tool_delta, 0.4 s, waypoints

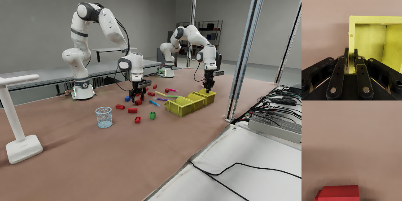R -100 476 1094, -2 100 0, -68 -2 -73, 85. L 465 433 1186, 4 99 -16, -79 -7 -61, 10. Camera 505, 0 40 92, 100 0 0

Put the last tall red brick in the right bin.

R504496500502502502464 L500500500500500500490
